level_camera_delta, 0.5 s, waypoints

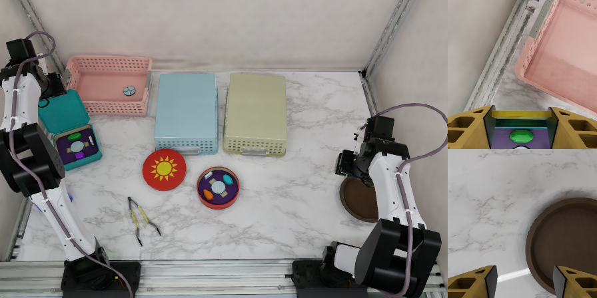R 370 842 430, 9 94 32, 97 0 -26, 46. L -512 796 672, -22 82 52, 92 0 40, 40. Camera 969, 1 86 51, 100 -1 0

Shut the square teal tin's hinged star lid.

R500500500500500500499 L517488465501499500499
